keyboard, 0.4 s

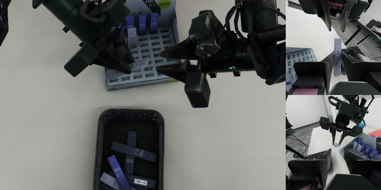R 46 636 343, -91 40 13, 22 20 96, 32. L -23 672 354, 71 49 -51, -36 -37 -86, 18. Camera 838, 1 92 40, 100 -1 0

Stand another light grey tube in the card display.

R> a16 f6 w3 i2 q1 j1 L> f1 x18
